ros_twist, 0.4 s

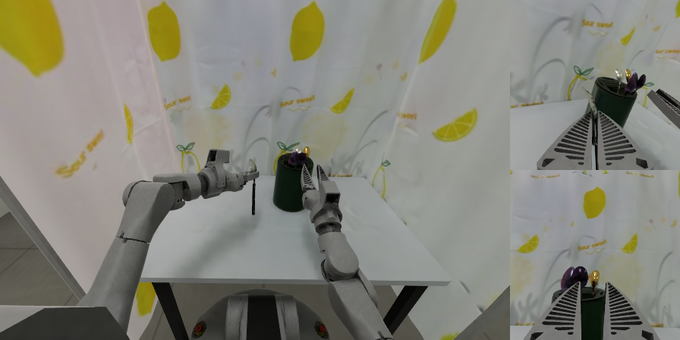R 394 -177 230, 98 -1 22, -1 -100 0, 41. L 407 22 199, 72 -62 -30, -57 -78 25, 5. Base. Camera -238 25 591, 86 0 -50, 0 -100 0

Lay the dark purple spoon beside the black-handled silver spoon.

right_twist: {linear: {x: 0.008, y: 0.033, z: -0.001}, angular: {x: 0.00, y: -0.29, z: -0.01}}
right_gripper: {position: 0.048}
left_twist: {linear: {x: -0.002, y: 0.000, z: -0.141}, angular: {x: -0.03, y: 0.50, z: 0.01}}
left_gripper: {position: 0.002}
cmd_vel: {linear: {x: 0.000, y: 0.000}, angular: {z: 0.000}}
